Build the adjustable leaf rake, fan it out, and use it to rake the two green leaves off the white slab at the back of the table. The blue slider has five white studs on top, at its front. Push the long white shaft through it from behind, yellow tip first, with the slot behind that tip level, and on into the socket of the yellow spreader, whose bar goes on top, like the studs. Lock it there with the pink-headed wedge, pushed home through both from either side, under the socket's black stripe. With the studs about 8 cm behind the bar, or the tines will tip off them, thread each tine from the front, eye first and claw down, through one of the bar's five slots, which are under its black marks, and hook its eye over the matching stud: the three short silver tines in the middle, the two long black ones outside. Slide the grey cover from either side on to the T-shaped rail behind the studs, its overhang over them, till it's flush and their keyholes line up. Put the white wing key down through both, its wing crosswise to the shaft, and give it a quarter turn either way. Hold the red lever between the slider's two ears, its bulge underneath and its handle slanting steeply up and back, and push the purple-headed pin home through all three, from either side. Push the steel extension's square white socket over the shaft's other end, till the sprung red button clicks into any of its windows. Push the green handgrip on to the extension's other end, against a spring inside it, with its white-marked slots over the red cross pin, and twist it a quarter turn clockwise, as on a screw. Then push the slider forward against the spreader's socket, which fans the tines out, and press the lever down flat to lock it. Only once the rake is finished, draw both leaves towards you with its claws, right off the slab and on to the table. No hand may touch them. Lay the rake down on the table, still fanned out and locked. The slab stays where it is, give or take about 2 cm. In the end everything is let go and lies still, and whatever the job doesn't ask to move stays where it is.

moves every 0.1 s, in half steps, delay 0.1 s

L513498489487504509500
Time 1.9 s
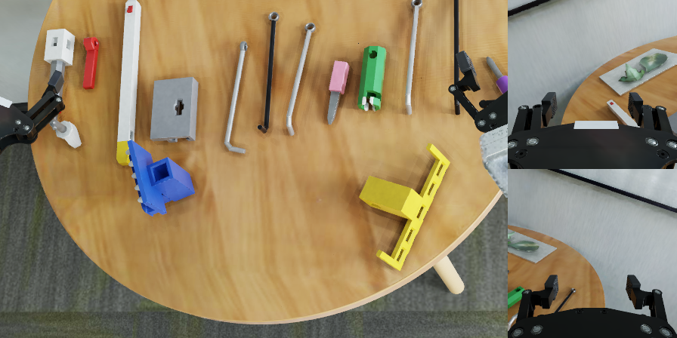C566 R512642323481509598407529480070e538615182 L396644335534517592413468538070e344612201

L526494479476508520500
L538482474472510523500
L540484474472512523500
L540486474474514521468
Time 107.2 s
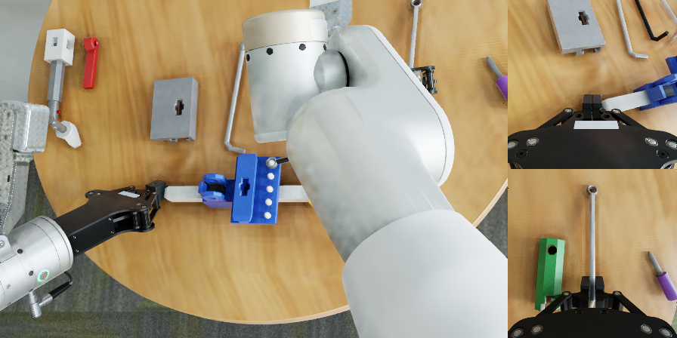C566 R490674329526590534404525509005e507586239 L422676308543573554410529533000e340601217

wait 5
R500464500
R500430500
R499442506
R499476506
hold
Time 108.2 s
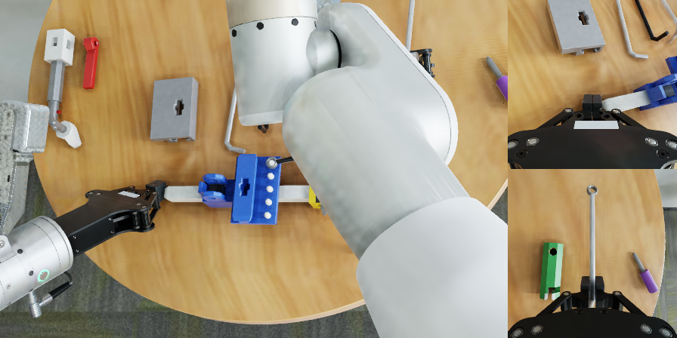C566 R490665329526590534404525509005e513585239 L422676308543573554410529533000e340601217

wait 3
R520496478498488502496
R538492458496474504496
R544496459496478502496
R540496458496476502496
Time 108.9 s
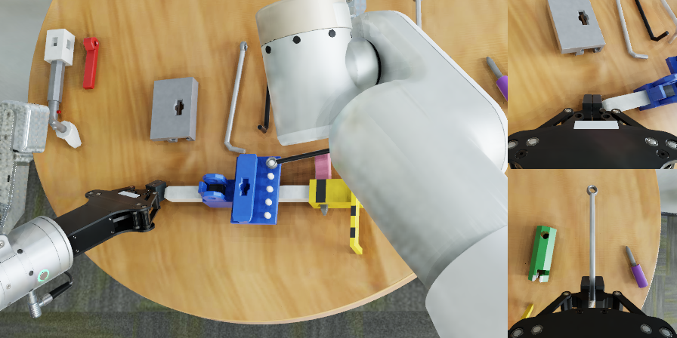C566 R496664324521591535403523497005e524585235 L422676308543573554410529533000e340601217

R539494450496470504496
R542496460496478500496
R538496460496476500496e565464471
R534494456496466504496e571452467
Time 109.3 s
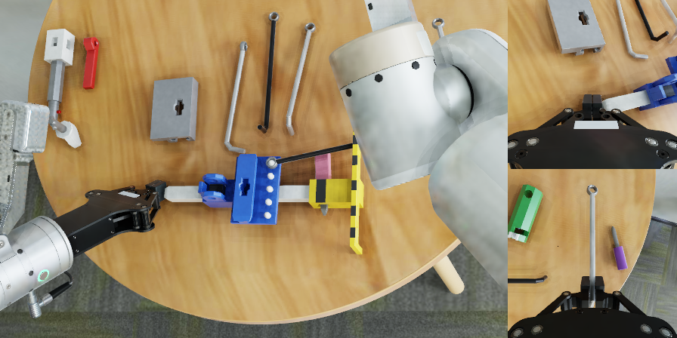C566 R501663315511593535404520478005e539581228 L422676308543573554410529533000e340601217

R548492459500464502496
R540496462498464502496
R525500469498462504496
R522500478500464504496
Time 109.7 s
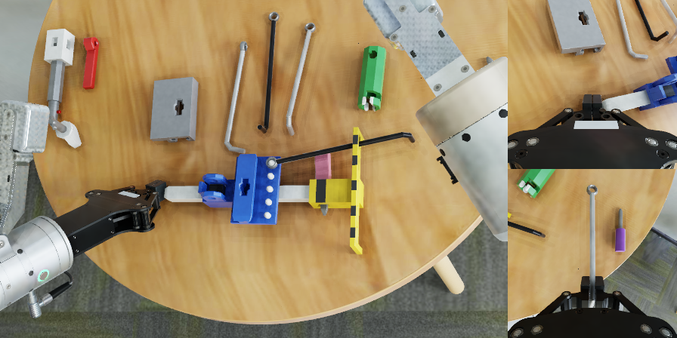C566 R508662308498593536414517453005e550573222 L422676308543573554410529533000e340601217

R518504480502464504496
R516504480502464502496
R518504478502464502496e519466486
R516504480502464504496
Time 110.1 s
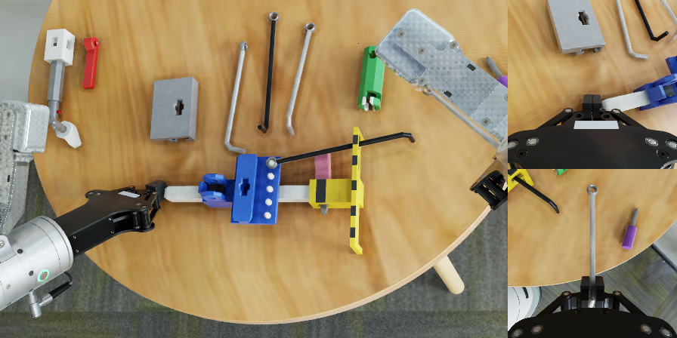C566 R510663304486592536429516432005e555567218 L422676308543573554410529533000e340601217

R518504482502464504496
R519506484504464504496
R513508489506464503496
R507510493506466503496
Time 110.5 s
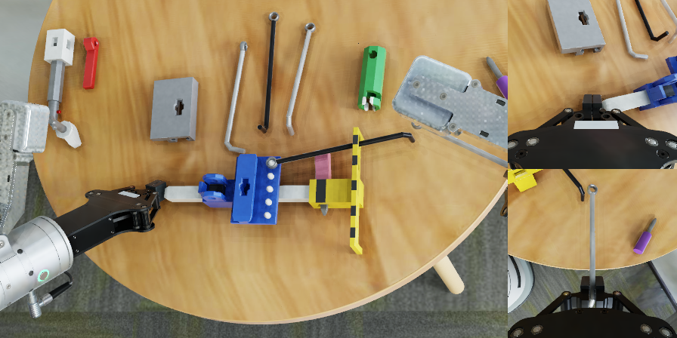C566 R512664301474590533449516415005e557564216 L422676308543573554410529533000e340601217

R496514502506466503496
R491516509507464505496
R481520514507466505496
R481522516506472503496
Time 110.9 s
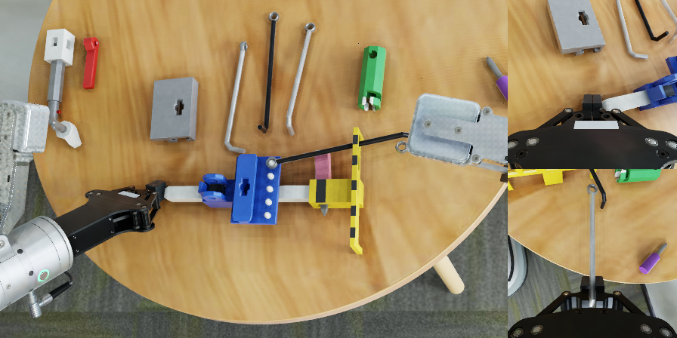C566 R510666303462587531471520406005e555565218 L422676308543573554410529533000e340601217

R481518512506478501496
R485516510504484502496
R487512507502486502496
R489512507502488502496
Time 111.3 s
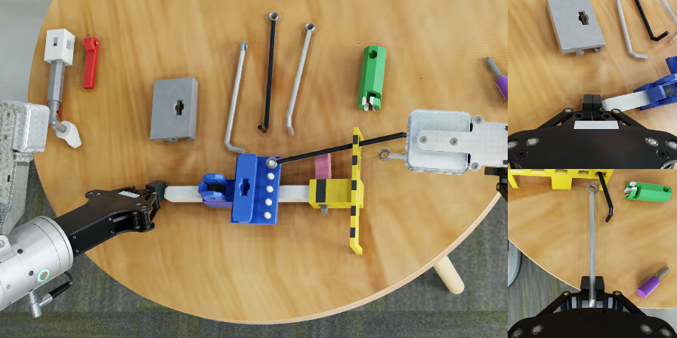C566 R506669305456585529483523404005e552567222 L422676308543573554410529533000e340601217

R491510507502488502496
R490512505502488502496
R489510507504488502496
R492508503502492500496
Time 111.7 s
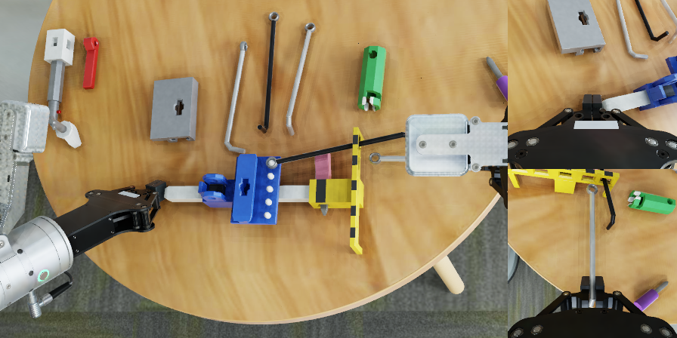C566 R504670307453584527491526404005e549569224 L422676308543573554410529533000e340601217

R496506500
R498504498
R500502496
R500502496
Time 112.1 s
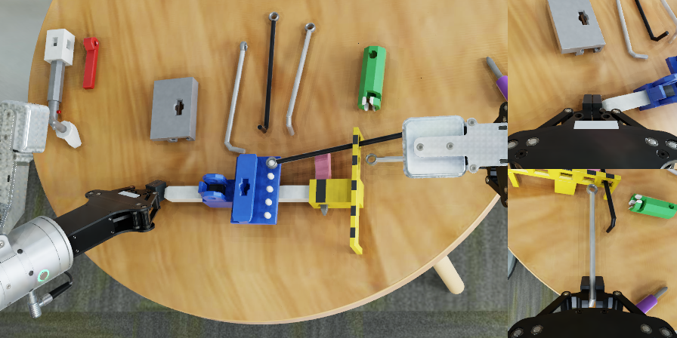C566 R504670307453584527492526404005e549570225 L422676308543573554410529533000e340601217

R500502496
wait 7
R498502500
R494502501500502502496
R490502501
R488502501
R486502503
R480500502
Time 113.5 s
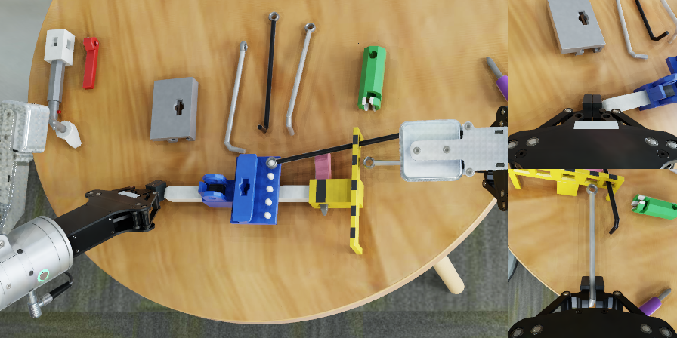C566 R503671307453584527491526404005e548570225 L422676308543573554410529533000e340601217

R482500502
R482500504
R478500504
R476498502
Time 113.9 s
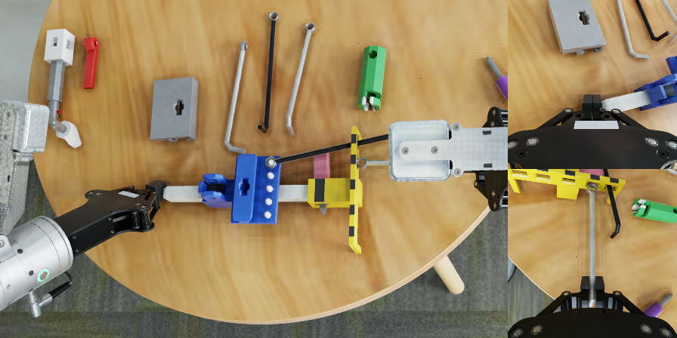C566 R501671307453584527490526404005e548570225 L421676308543573554410529533000e340601217

R474498503
R470500503500494504496
R470500503500494504496 L504500500
R484502506500494504496
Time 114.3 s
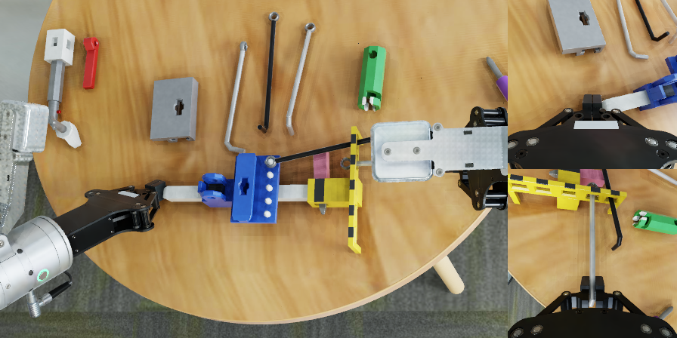C566 R497671307452584526493526404005e546571227 L422675308543573554410529533000e340601217

R485502508500492504496
R487502507500494502496
R485502508500494502496
R483502508500492504496
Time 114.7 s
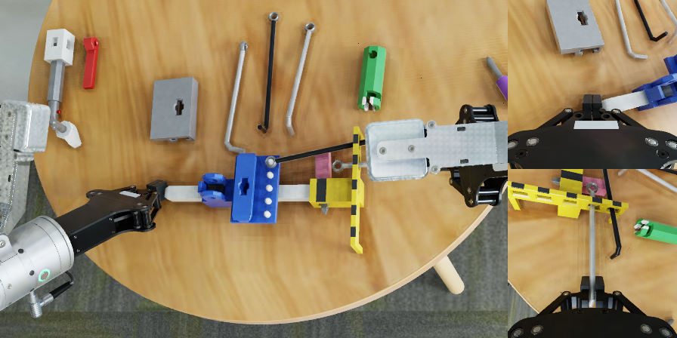C566 R495672308449583524497526403005e544572228 L422676308543573554410529533000e340601217

R485502508500494504496
R487502507500496504496
R484502506500494504496
R484502506
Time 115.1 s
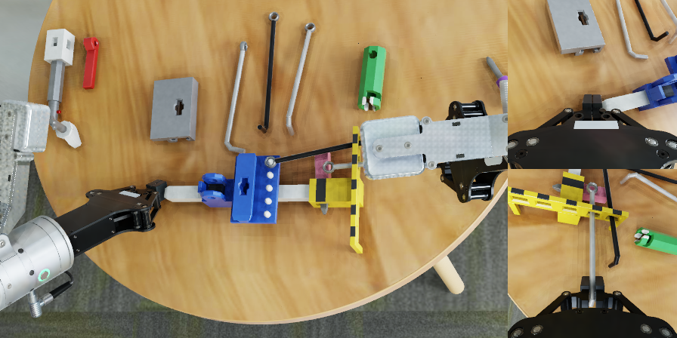C566 R493672309446581521501526403005e541574230 L422676308543573554410529533000e340601217

R484502504500498504496
R482502502
R484502502498498504496
R484500502
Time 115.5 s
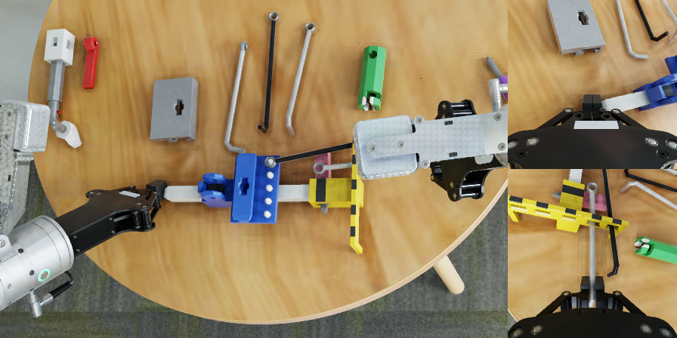C566 R490672310444580520502526403005e539575231 L422676308543573554410529533000e340601217

R484500502
R484500502500500504496
R482500502
R482500502
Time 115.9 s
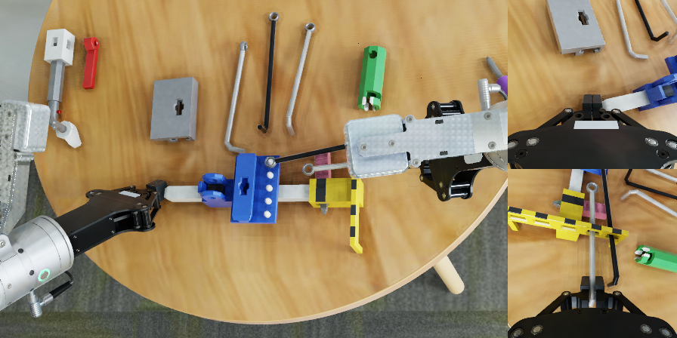C566 R488673310442579520502525403005e538576231 L422676308543573554410529533000e340601217

R484500502500500504496
R482500500
R482500500500500504496
R482500500
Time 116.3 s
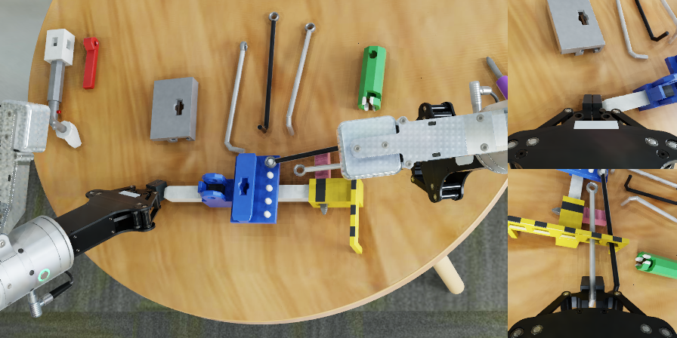C566 R485672310441578520502526403005e538576231 L422676308543573554410529533000e340601217

R482500500
R480500500500500504496
R480500500
R482500500
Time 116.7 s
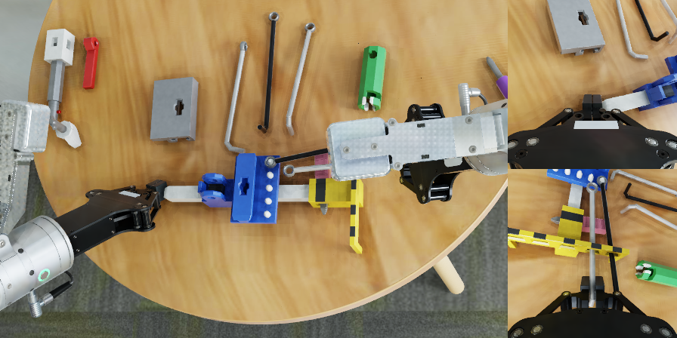C566 R483672309439577520501526403005e537577232 L422676308543573554410529533000e340601217

R482500500
R482500498
R480500498
R480498498
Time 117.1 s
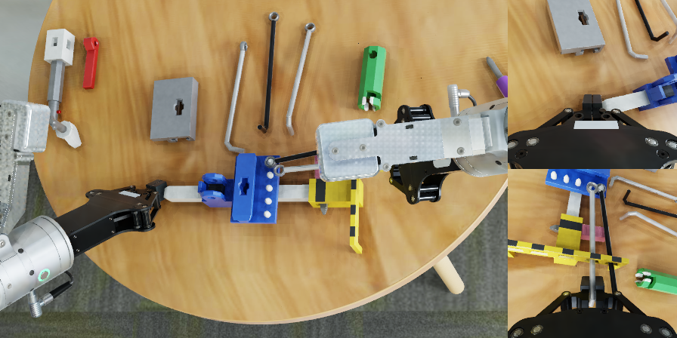C566 R481672310439577520501526403005e537577232 L422676308543573554410529533000e340601217

R480498498
R486500497
R494500501
R496502500
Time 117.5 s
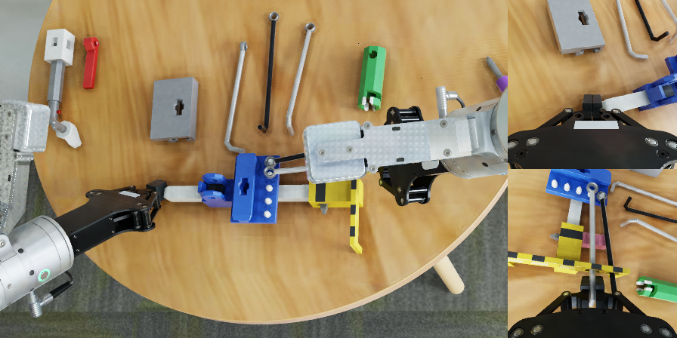C566 R479672309439577520501526403005e537576232 L422676308543573554410529533000e340601217

R496502500
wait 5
R498502500500500496496
R496502500499500494496
R498502500501498488496
R500500498500498484496
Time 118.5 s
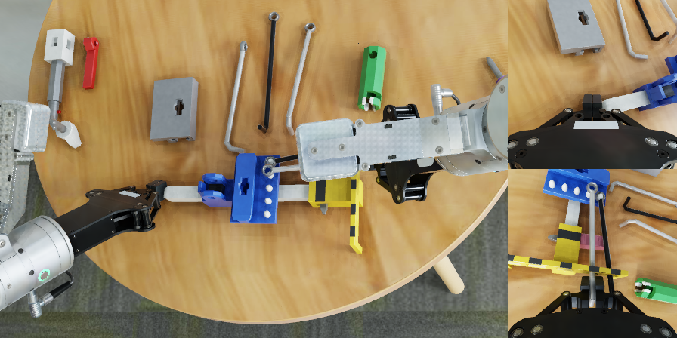C566 R478672310442579520502526403005e536575233 L422676308543573554410529533000e340601217

R500500498500500482496
R502500498500500482496
R500500498501498488496
hold
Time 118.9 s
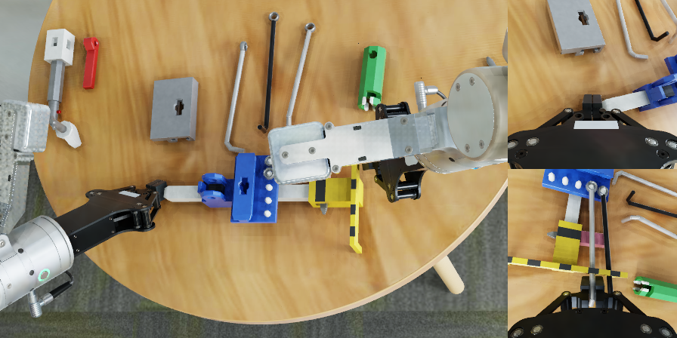C566 R478671310451585521505526404005e536572234 L422676308543573554410529533000e340601217

hold
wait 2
R502500498498500500514
R502500498498500500507
hold
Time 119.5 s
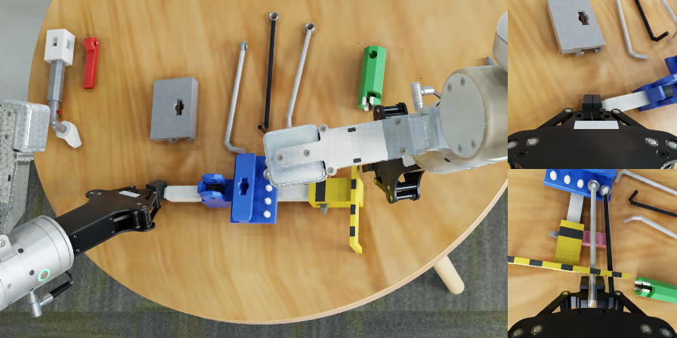C566 R478672309452585519506525403013e536571234 L422676308543573554410529533000e340601217

hold
R514470497
R525444491
R520442502498514500500
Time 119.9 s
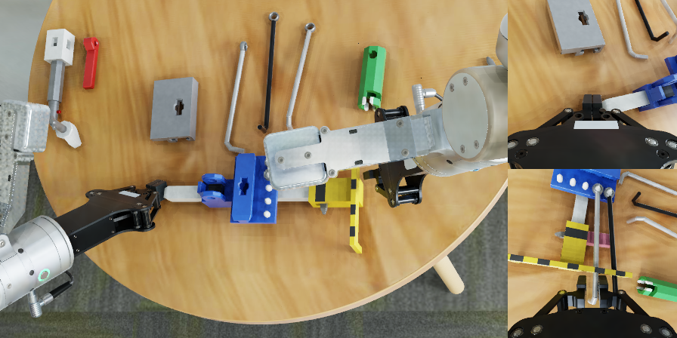C566 R480667308452585519506525403012e538569233 L422676308543573554410529533000e340601217

R505458508494524499500
R487472509492528499500
R481476516492532499500
R479482516490534499500
